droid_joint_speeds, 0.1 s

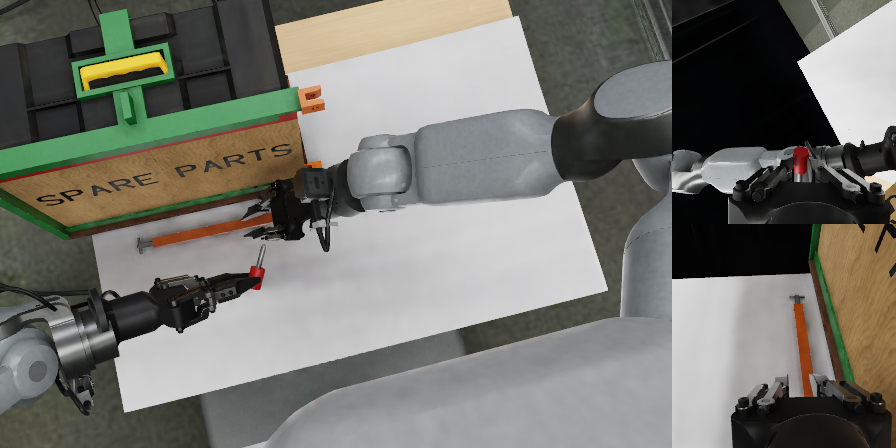R joints -2 59 -86 81 49 -4 -11, 391 74 48, 8 67 -74, 100 -7 5, 26. L joints -3 -13 86 -114 86 -4 -35, 268 70 292, 10 -94 -32, 49 33 -81, 17. Camera 120 1 1197, 20 -5 -98, -25 -97 0

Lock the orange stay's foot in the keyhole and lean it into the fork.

[0.00, 0.08, 0.00, -0.07, -0.01, 0.01, -0.01, 0.70, 0.00, 0.00, 0.00, 0.00, 0.00, 0.00, 0.00, 1.00]
